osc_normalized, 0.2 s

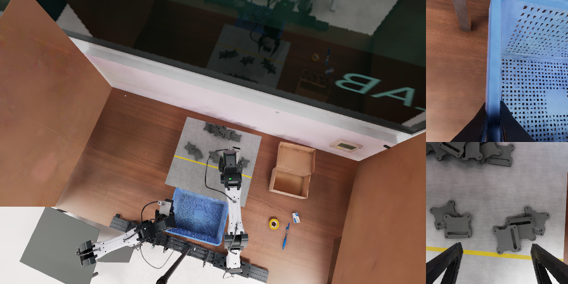R 487 -83 223, 47 6 -88, 12 -99 0, 71. L 173 145 91, 60 -9 -80, 8 -98 17, 9. Camera 228 -86 1475, 25 10 -96, 31 -95 -1

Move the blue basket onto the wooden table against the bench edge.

[0.000, 0.000, 0.000, 0.000, 0.000, 0.000, -0.50, -0.002, -0.003, 0.002, -0.007, -0.001, -0.001, -0.05]
